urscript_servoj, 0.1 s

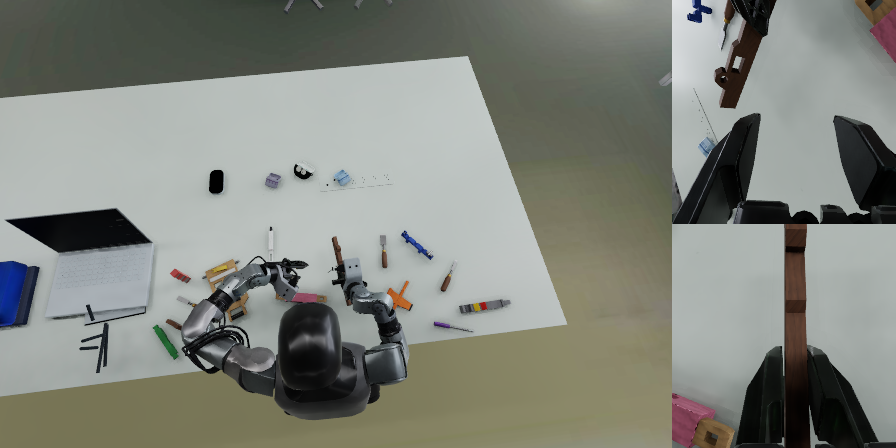R joints -20 -13 3 -33 73 71 -47, 271 -69 58, 67 28 -69, 14 -96 -25, 12. L joints -65 72 -66 -4 1 -26 -36, 275 57 95, 18 -70 -69, -50 54 -68, 49. Camera 24 -35 1083, 38 -3 -93, -7 -100 0
servoj([-0.3546, -0.2333, 0.0468, -0.5797, 1.2823, 1.2345, -0.8267]) # right
rq_move(218) # right
servoj([-1.1424, 1.2520, -1.1435, -0.0753, 0.0165, -0.4617, -0.6273]) # left
rq_move(103) # left

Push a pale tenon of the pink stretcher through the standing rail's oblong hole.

servoj([-0.3705, -0.2721, 0.0567, -0.5891, 1.2275, 1.2744, -0.9483]) # right
rq_move(255) # right
servoj([-1.1093, 1.2766, -1.1709, -0.1290, -0.1390, -0.3454, -0.7011]) # left
rq_move(99) # left
